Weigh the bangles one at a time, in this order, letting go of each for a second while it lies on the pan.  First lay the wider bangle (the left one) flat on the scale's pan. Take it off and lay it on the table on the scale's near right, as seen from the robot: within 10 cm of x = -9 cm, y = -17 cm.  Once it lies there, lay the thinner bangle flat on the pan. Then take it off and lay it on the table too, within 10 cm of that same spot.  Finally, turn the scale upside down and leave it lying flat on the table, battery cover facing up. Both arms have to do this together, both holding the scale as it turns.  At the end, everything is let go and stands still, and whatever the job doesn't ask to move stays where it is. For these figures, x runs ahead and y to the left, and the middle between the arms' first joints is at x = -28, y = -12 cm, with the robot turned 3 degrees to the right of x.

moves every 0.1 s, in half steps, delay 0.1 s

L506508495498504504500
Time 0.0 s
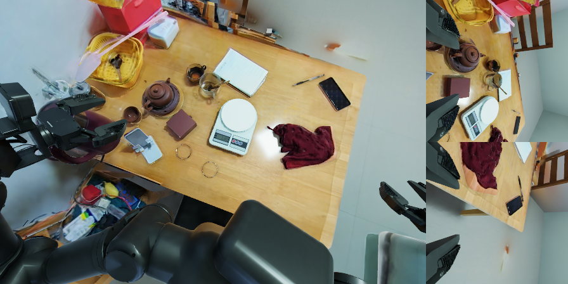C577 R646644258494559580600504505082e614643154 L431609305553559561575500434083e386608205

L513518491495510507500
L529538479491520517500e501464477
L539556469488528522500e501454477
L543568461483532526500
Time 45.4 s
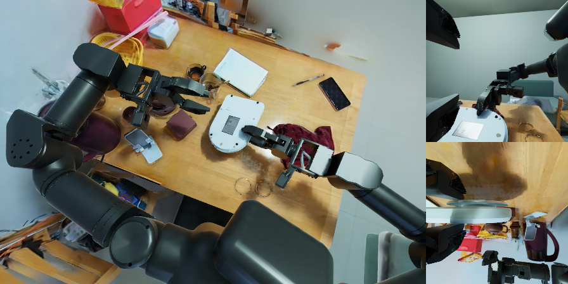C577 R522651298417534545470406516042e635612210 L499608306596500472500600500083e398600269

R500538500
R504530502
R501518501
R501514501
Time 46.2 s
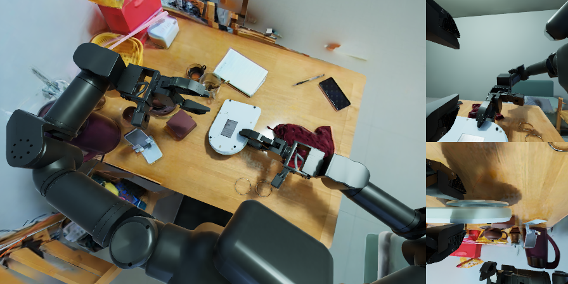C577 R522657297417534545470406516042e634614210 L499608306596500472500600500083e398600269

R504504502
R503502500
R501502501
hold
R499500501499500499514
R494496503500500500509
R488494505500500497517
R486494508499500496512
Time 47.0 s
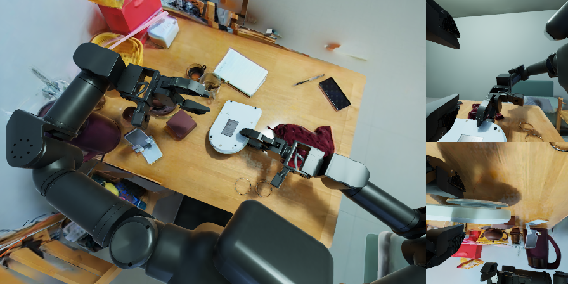C577 R522657298418534545470406517051e634614211 L499608306596500472500600500083e398600269

R490500504495498491510
R497508500493498487505
R501520501491500481506
R500526500487500474505
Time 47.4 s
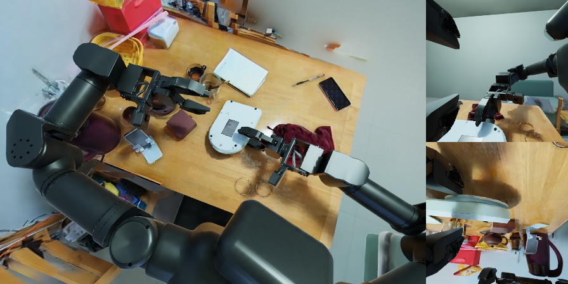C577 R520658299420542543463409521062e633613214 L499608306596500472500600500083e398600269

R502526496486498473508
R504522496487498474506
R516516491492500483506
R525506485496500490500
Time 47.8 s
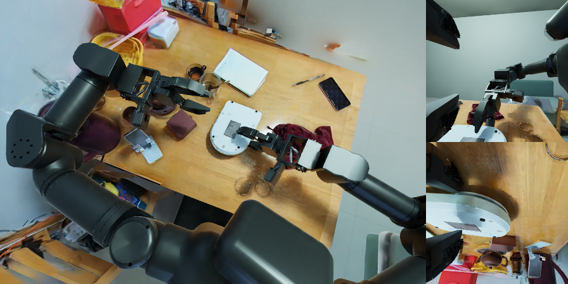C577 R521664298429559538448419528070e631611218 L499608306596500472500600500083e398600269

R535506482496500493505
R536502480497500494500
R539484478499500496505
R541470476499500496500
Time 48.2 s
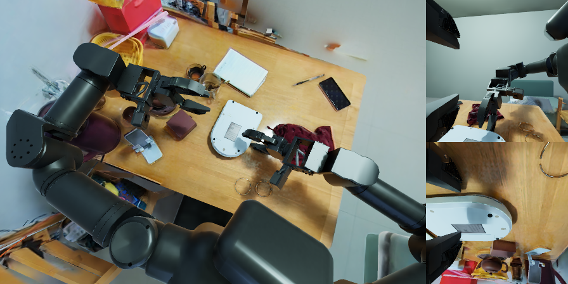C577 R529663294432563537445422530075e634607212 L499608306596500472500600500083e398600269

R542444478500500497506
R543426476499500499505
R535438484501500499505
R523460492
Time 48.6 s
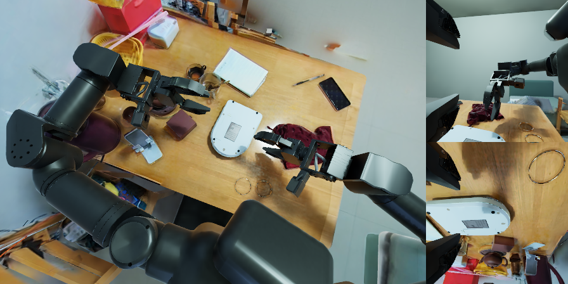C577 R537651290432564537444423531081e638602205 L499608306596500472500600500083e398600269

R510486493e503482492
R506496497e501488499
R503504497
R501502499
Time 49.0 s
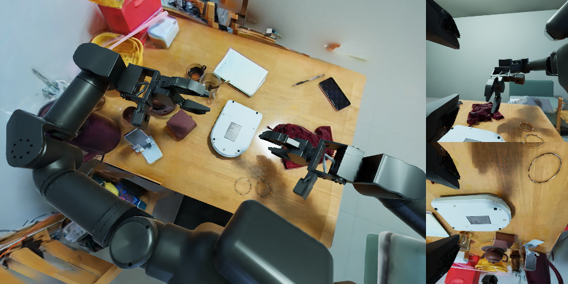C577 R538649289432563537444423530082e638600203 L499608306596500472500600500083e398600269

hold
R501504499
hold
hold
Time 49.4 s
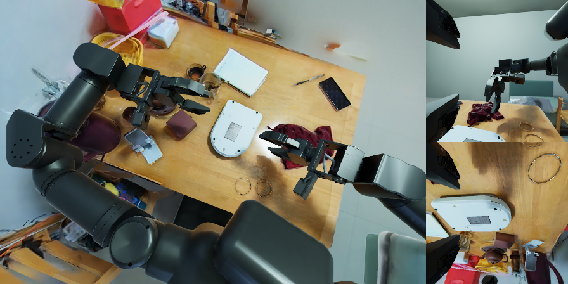C577 R538649289432564537444423530082e638600203 L499608306596500472500600500083e398600269

hold
hold
hold
hold
